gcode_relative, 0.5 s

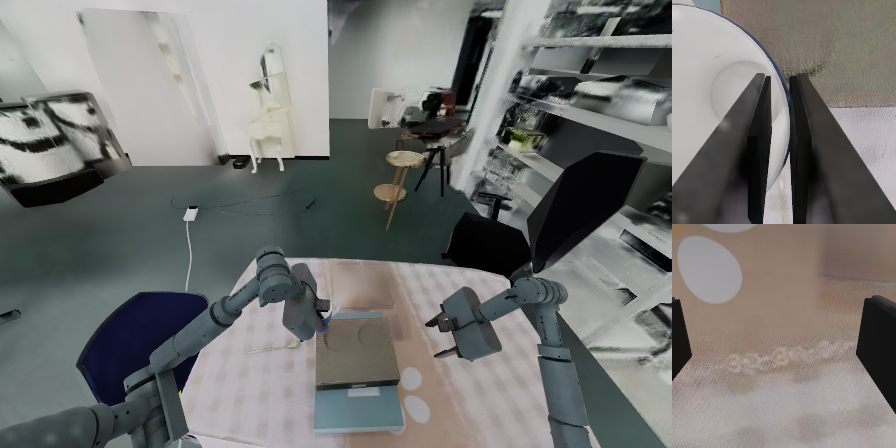R 442 -300 142, 12 35 -93, 99 1 13, 79. L 458 44 218, 12 -25 -96, -99 -1 -12, 7. Base. Camera 120 -1 827, 79 -1 -61, -1 -100 0

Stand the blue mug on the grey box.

T1 G91 G1 X0.0 Y0.0 Z0.0 A0.0 B0.0 C0.0 S78.7
T2 G91 G1 X-53.2 Y-102.3 Z-13.2 A0.1 B0.1 C-0.2 S0.0
